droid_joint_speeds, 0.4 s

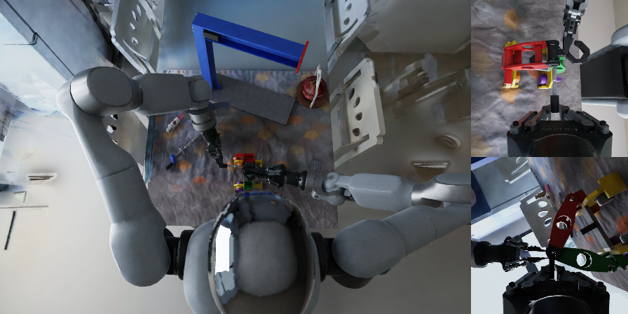R joints -2 28 -96 110 153 -23 -33, 290 -14 155, 21 97 -12, -48 -1 -88, 10. L joints -50 -69 124 -95 -84 21 57, 314 91 151, -48 -25 -84, -87 1 50, 15. Camera -8 28 1217, 31 1 -95, 2 -100 -1

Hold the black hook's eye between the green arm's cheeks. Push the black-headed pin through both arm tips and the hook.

[0.00, 0.00, 0.00, 0.00, 0.00, 0.00, 0.00, 1.00, 0.01, -0.02, -0.02, 0.01, -0.02, 0.01, -0.01, 1.00]
